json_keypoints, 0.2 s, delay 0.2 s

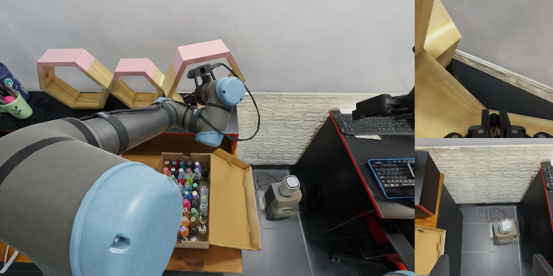R 379 -362 463, 49 1 -87, 0 -100 -1, 88. L 683 75 250, 67 41 -62, 52 -85 -1, 13. Camera 71 -2 791, 59 2 -80, 2 -100 -1
{"right": {"points": [320.5, -363.1, 567.5, 378.9, -307.8, 463.4, 379.2, -415.4, 462.1]}, "left": {"points": [602.6, 25.5, 324.0, 691.3, 60.9, 249.4, 673.8, 89.4, 249.6]}}

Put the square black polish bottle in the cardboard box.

{"left": {"points": [533.4, 34.8, 338.7, 627.3, 50.5, 265.0, 622.0, 69.8, 265.1]}}
